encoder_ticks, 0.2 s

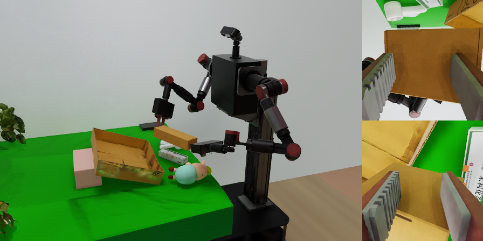R joints 130 -116 -84 -92 -4 109 66, 439 -82 198, 34 38 -86, -78 -40 -49, 28. L joints -81 -45 114 -122 -100 44 -105, 324 194 178, 18 -94 -29, 98 17 6, 39. Camera 946 1677 905, -32 -88 -34, -94 34 0
3529,732,1087,1000,2002,3286,2798,28,1131,1531,3340,665,912,2552,853,39

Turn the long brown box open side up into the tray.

3419,728,1077,849,1990,3255,2890,28,935,1440,3390,834,880,2677,917,39
